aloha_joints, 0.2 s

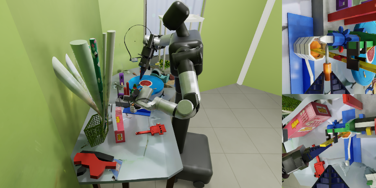R joints -65 -44 47 -135 -65 79 12, 283 50 272, 25 53 -81, -6 -83 -56, 0. L joints 9 48 -5 -123 79 56 68, 289 150 131, 36 -67 -65, 1 -69 72, 11. Camera 58 1124 886, 17 -81 -57, -98 -20 0
[0.165, 0.840, -0.085, -2.142, 1.383, 0.976, 1.193, 0.10, -1.132, -0.772, 0.814, -2.353, -1.126, 1.376, 0.213, 0.00]

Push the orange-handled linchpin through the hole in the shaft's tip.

[0.152, 0.838, -0.090, -2.134, 1.384, 0.980, 1.190, 0.00, -1.132, -0.772, 0.814, -2.353, -1.126, 1.376, 0.213, 0.00]
